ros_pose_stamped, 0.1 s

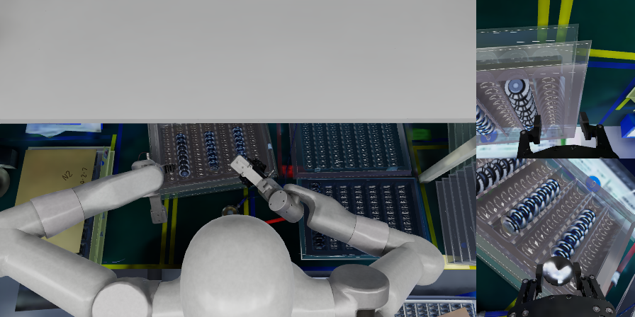R 398 -18 115, 65 40 -65, 70 -64 31, 40. L 395 255 125, 40 5 -91, -13 99 0, 52. Camera 36 4 1222, 33 0 -94, -1 -100 -1
right_pose: {position: {x: 0.3979, y: -0.0180, z: 0.1152}, orientation: {x: -0.803, y: -0.423, z: -0.419, w: 0.026}}
right_gripper: {position: 0.0398}
left_pose: {position: {x: 0.3954, y: 0.2548, z: 0.1253}, orientation: {x: -0.065, y: 0.976, z: 0.013, w: 0.207}}
left_gripper: {position: 0.0518}

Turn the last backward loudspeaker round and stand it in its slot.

right_pose: {position: {x: 0.4030, y: -0.0212, z: 0.1194}, orientation: {x: -0.680, y: -0.601, z: -0.413, w: -0.079}}
right_gripper: {position: 0.0240}
left_pose: {position: {x: 0.3952, y: 0.2546, z: 0.1252}, orientation: {x: -0.066, y: 0.976, z: 0.014, w: 0.206}}
left_gripper: {position: 0.0521}
